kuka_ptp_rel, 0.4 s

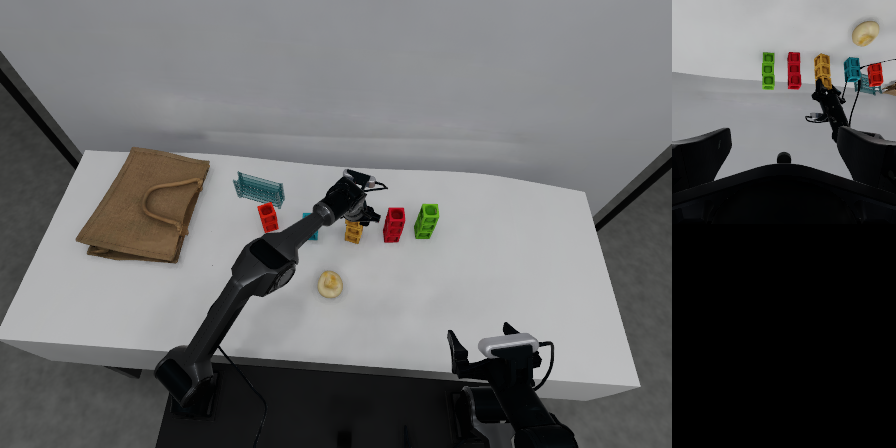R joints 0 1 -29 8 62 -6, 105 -264 342, 85 19 -49, -21 98 1, 100. L joints -37 149 -130 9 58 -23, 483 -26 113, 33 -10 -94, 28 96 0, 44. Camera -121 2 1101, 50 2 -86, 7 -100 2

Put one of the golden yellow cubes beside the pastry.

L: PTP_REL {A1 -0.28, A2 -1.45, A3 -1.50, A4 -0.25, A5 2.96, A6 0.51}
L: GRIP(28.3)
